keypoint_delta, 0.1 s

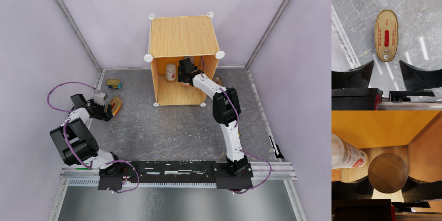R 116 767 673, 7 64 76, 100 -3 -7, 64. L -400 797 429, 21 76 62, 94 2 -34, 79. Camera 857, -3 87 49, 100 3 0

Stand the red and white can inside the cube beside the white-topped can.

R503478511541486507460490511 L499494506515491496511493509
